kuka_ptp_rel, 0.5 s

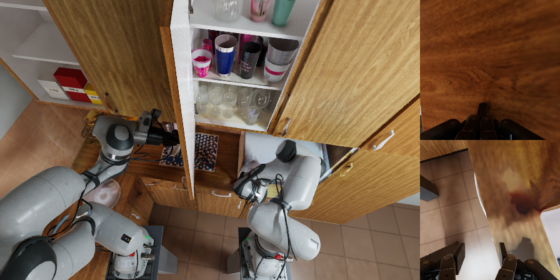R joints -28 81 15 -125 -2 203 -89, 365 -271 58, 9 27 -96, 91 -41 -3, 51. L joints -26 -42 13 -160 -63 129 23, 349 58 738, 15 -85 -50, -7 -52 85, 0. Camera -150 -37 1557, 53 -1 -85, 2 -100 2

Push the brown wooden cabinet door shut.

R: PTP_REL {A1 -3.68, A2 -0.59, A3 -0.54, A4 -0.64, A5 -3.01, A6 -1.55, A7 -1.85}
R: GRIP(49.8)
L: PTP_REL {A1 -4.03, A2 2.47, A3 -4.89, A4 1.25, A5 -5.29, A6 6.76, A7 1.93}
L: GRIP(0.4)
